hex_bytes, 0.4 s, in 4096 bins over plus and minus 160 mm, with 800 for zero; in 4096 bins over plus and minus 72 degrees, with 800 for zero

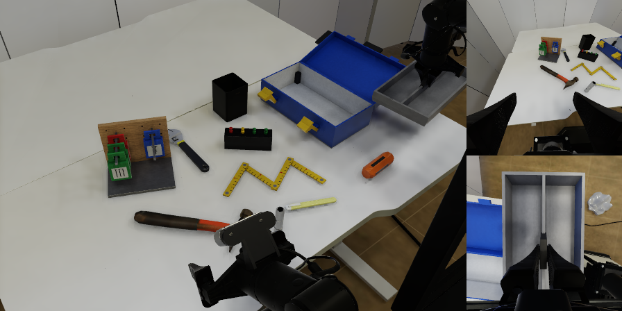R 486 627 950, 22 94 25, 71 3 -70, 10. L -11 575 394, -49 53 69, 84 7 55, 100. Camera 803, 0 68 73, 100 0 0

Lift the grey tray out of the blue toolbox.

6FD8FDB2B7A780A860FFF800800800800800800000
